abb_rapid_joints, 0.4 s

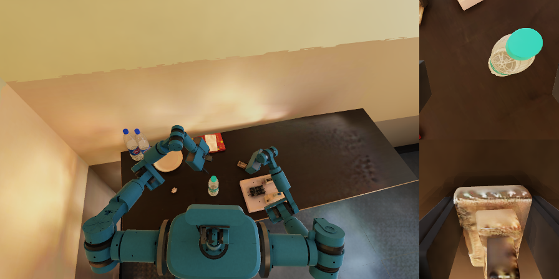R joints 135 -95 63 73 28 -98 -30, 543 -216 15, 16 32 -94, -89 45 0, 36. L joints -143 -99 140 -103 -62 108 18, 414 31 273, -11 -45 -89, -97 26 -1, 72. Camera -113 15 1344, 54 1 -84, 3 -100 0
T_ROB_R: MoveAbsJ [135.4,-94.9,63.0,73.1,28.5,-97.9,-29.6], vmax, fine, tool0;
T_ROB_R: g_MoveTo 35.9;
T_ROB_L: MoveAbsJ [-142.9,-99.0,140.2,-102.7,-61.7,108.5,18.0], vmax, fine, tool0;
T_ROB_L: g_MoveTo 72.0;

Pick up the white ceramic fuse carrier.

T_ROB_R: MoveAbsJ [136.7,-95.3,63.2,74.3,29.1,-100.5,-29.2], vmax, fine, tool0;
T_ROB_R: g_MoveTo 0.0;
T_ROB_L: MoveAbsJ [-142.7,-99.1,140.3,-102.6,-61.9,108.4,18.3], vmax, fine, tool0;
